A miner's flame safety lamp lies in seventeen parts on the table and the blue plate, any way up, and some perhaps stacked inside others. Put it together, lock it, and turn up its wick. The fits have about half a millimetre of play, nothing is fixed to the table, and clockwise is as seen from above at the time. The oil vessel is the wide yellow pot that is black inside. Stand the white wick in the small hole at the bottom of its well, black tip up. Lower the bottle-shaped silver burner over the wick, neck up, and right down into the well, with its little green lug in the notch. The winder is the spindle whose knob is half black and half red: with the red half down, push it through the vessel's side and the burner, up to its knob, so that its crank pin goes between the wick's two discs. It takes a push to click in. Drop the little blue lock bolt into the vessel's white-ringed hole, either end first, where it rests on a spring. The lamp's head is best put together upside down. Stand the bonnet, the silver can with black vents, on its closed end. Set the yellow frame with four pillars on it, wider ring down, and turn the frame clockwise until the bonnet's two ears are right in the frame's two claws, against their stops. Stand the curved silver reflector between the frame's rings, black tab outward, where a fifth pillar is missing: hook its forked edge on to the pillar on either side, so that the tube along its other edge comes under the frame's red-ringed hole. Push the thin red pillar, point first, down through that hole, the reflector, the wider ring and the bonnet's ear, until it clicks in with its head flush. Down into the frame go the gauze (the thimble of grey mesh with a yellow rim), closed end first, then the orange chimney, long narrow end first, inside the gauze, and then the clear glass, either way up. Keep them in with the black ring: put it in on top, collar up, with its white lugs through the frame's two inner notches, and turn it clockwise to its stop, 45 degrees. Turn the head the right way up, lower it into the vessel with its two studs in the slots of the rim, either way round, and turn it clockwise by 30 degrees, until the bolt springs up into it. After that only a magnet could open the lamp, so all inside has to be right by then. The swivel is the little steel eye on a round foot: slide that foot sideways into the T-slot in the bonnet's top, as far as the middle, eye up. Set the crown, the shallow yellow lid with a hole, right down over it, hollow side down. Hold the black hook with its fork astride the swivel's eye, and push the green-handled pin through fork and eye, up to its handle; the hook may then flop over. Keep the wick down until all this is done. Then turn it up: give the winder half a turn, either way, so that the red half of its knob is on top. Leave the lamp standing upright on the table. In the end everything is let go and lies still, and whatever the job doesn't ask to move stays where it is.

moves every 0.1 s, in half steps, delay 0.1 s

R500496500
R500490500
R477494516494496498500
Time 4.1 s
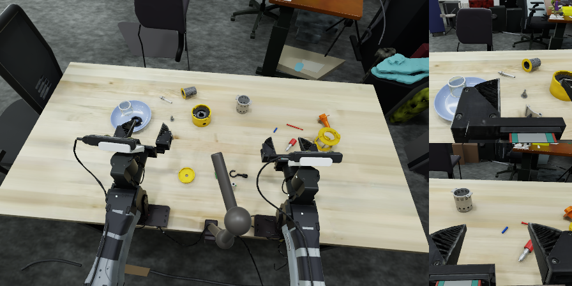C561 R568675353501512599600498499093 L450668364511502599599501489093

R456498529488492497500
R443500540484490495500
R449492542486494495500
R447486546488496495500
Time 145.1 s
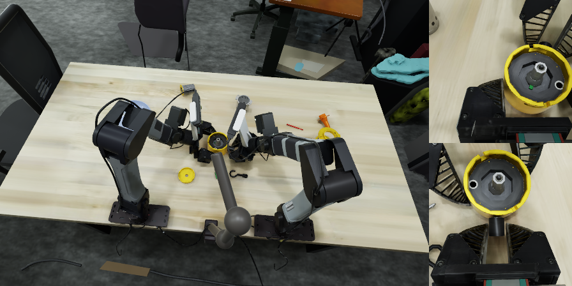C561 R523711361442576529533490594030 L512709364587549506507499400084

hold
hold
hold
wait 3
L500502502500498502514
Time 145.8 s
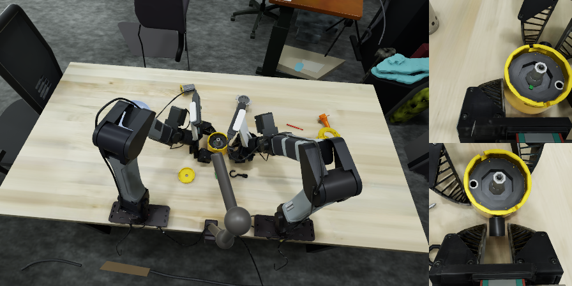C561 R523711361442576528533490594031 L512709364587549506507499400084

L500502502502498502510
L498500502502498502508
L500494506
L502492506
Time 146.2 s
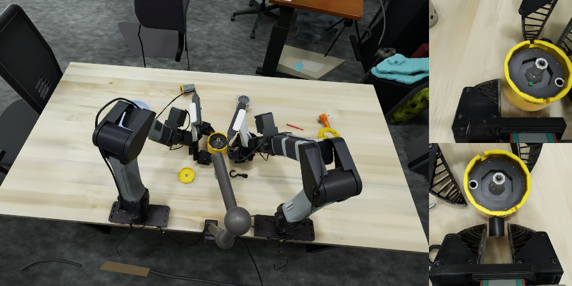C561 R523711361442576528533490594031 L511710364586551506509498400093

L504492504
L504492504
L502492504
L502494504
L502496502
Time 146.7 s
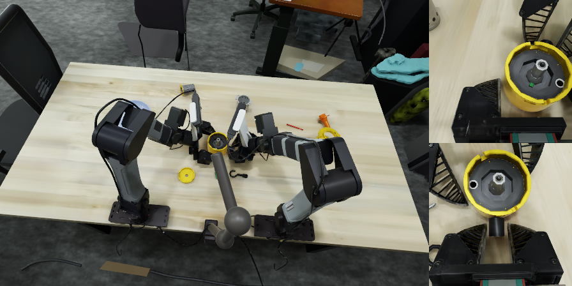C561 R523711361442576528533490594031 L511709365586550507509499400093

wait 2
R495474516508500501500 L509472513508504493500
R492450533518498505500 L516444525515506489500
R498436522516498503500 L510436521515506489500
R504430504514498501500 L501440510511508491500
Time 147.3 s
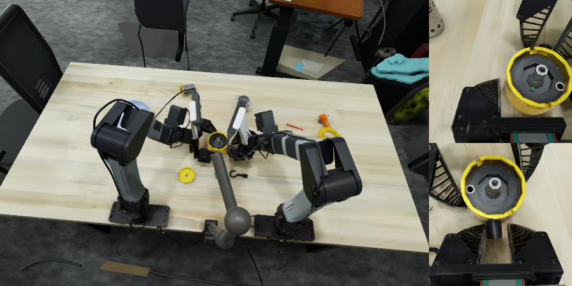C561 R522708363441575530532488594031 L512706366587548508508502400093

R523430486508510503500 L477464490498504498500
R538442475502520504500 L459480483488500505500
R547460486500536506500 L467486490494500502500
R550484494501546508500 L488486501
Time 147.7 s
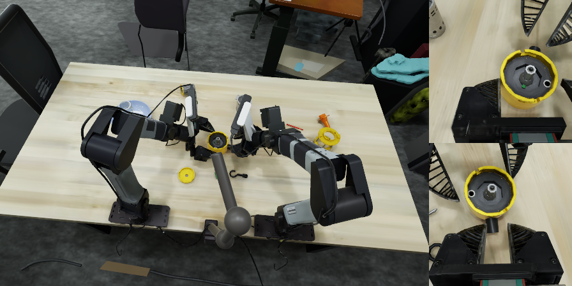C561 R524697362441572537536483592031 L508701364586550507509498400093

R544500499499552508495 L500492502504506498500
R542506499497554508495 L500494500
R546504503497558508500 L500494502
R551504506497560510500 L502490506
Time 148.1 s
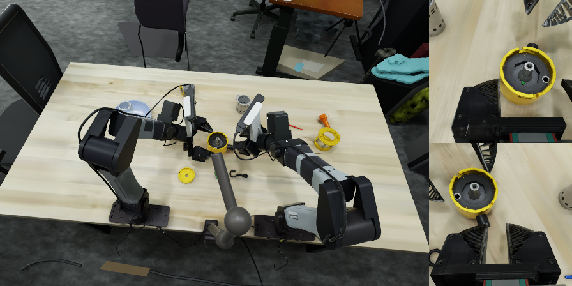C561 R529693364447566552555481581027 L507701364586550506508499400093

R553506508499562510500 L502494504
R555506508499562510500
R557506508499564510500
R559504510501564510500
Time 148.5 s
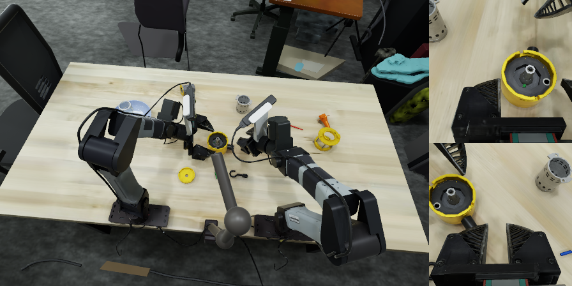C561 R535691367459562567575482563027 L507699364587549506506501400093

R561506512501564510500 L500504500
R565508511501566512500 L498504500
R567526509499566508500 L498506500
R567542507496566506500 L500504500
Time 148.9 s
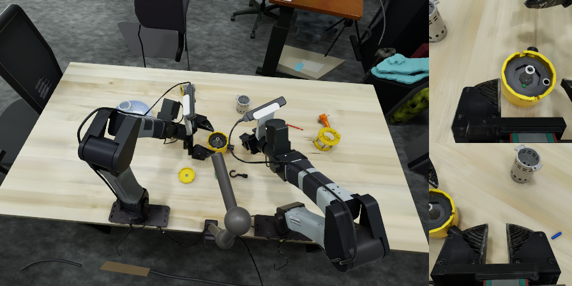C561 R541689370475558578590485541027 L507699364587549506506500400093

R569548505496566506500
R570546503496568506500
R567518513505568510500
R562498523513566511500
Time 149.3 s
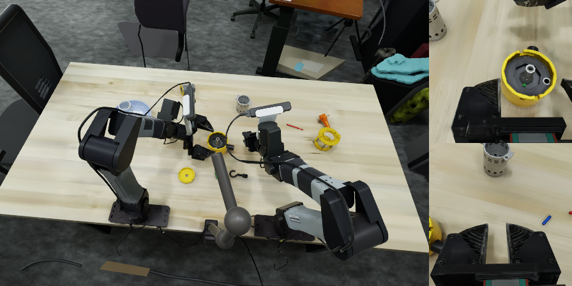C561 R547694373494557582598489515027 L507700364587549505506500400093

R564494523515566511500
R564492523515568511500
R564496519515568511500
R563498515515568509500
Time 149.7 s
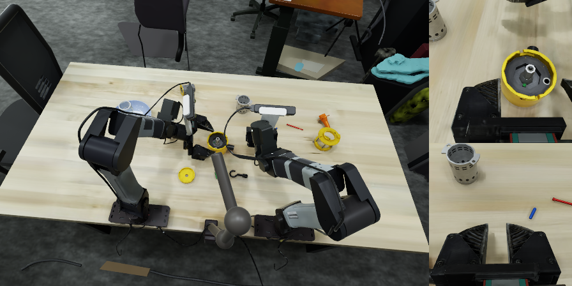C561 R553696377515555582599494487027 L507700364587549505506500400093

R567504507515566507500
R566510501513566507500
R554506494510550503500
R546504495510538501500
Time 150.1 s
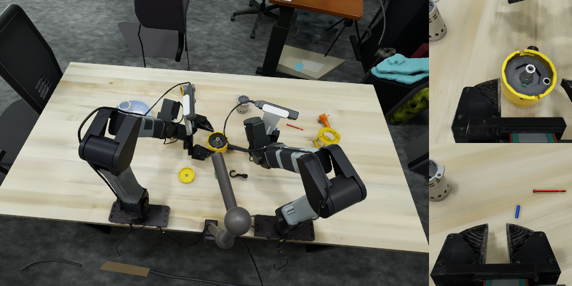C561 R560699379535554576592497460027 L507700364587549505506500400093

R542502497510528499500
R540508499508524497500
R538508499506522498500
R540506497506520496500
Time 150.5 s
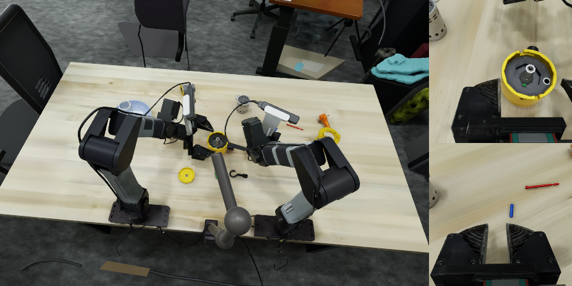C561 R562702379541553574588500452027 L507700364587549505506500400093

R538502497506520496500
R538502497506518496500
R538504495504518496500
R536502495504518496500
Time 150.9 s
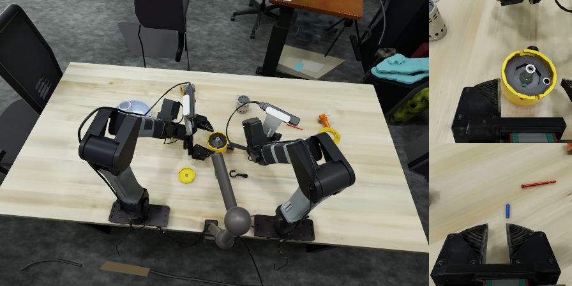C561 R565704380544553573586500448027 L507700364587549505506500400093

R532498494504516494500
R528492496506514496500
R526488496506512496500
R526490494506512496500
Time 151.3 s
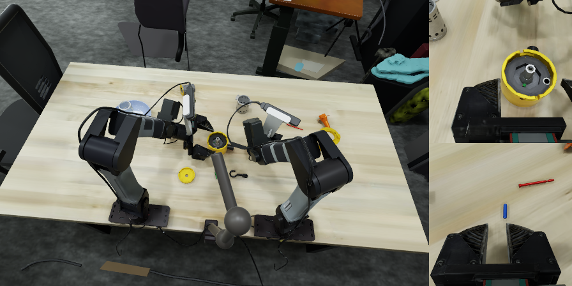C561 R566705380545553572585500447027 L507700364587549505506500400093

R526490494504512496500
R525492492504512494500
R520492493504510496500
R514496493502508496500
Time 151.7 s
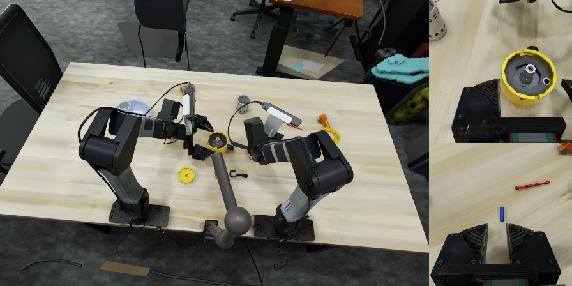C561 R567704380547552571583500444027 L507700364587549505506500400093

R510498495
R506500498
hold
hold
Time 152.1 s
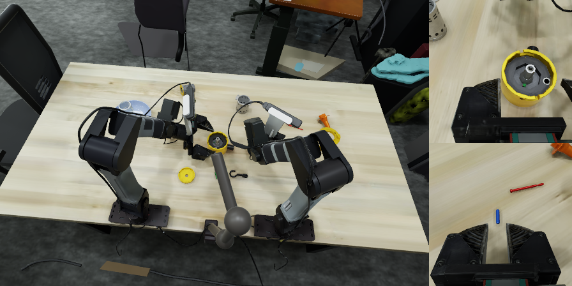C561 R569704380550550570581500442027 L507700364587549505506500400093

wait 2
R499514490494496500500
R498528478490494501500
R505544488490494501500
R510556495490494499500
R508552499490494499500
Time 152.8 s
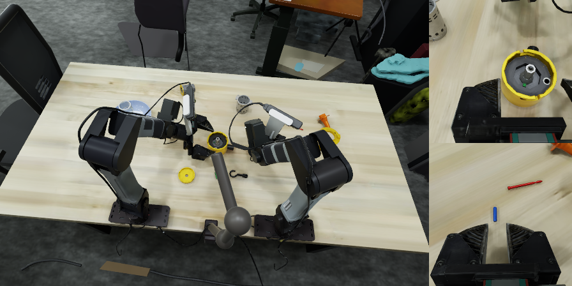C561 R570706379550551570581500442027 L507700364587549505506500400093

R502540504492492499500
R499522512498494500500
R497516516
R495514516498494498500
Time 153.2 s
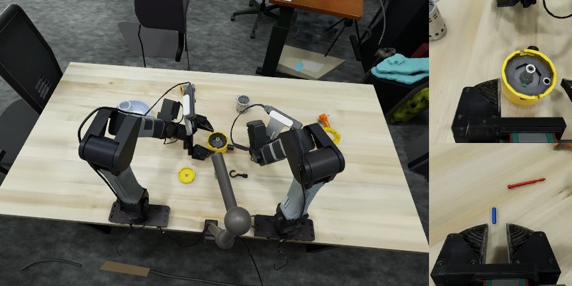C561 R571711381551551569581499441027 L507700364587549505507500400093

R493504519
R495506516502494500500
R497510514
R499516512498496500500
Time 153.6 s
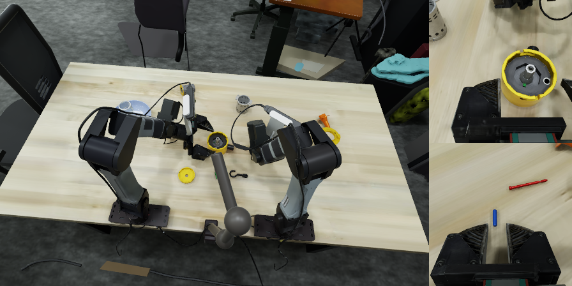C561 R572712382551550570581500441027 L507700364587549505507500400093

R499518510498498500500
R497510510
R495504510
R494502506
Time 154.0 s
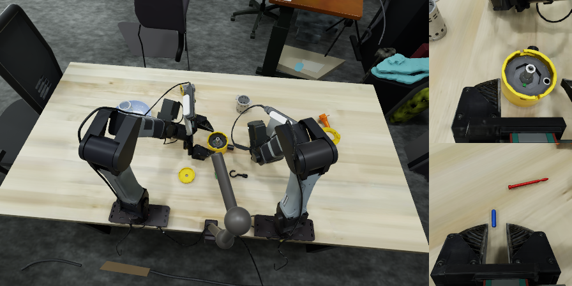C561 R573714383551551569581499441027 L507700364587549505507500400093

R494502506
R494502506
R494502506
R492504505
R494502504
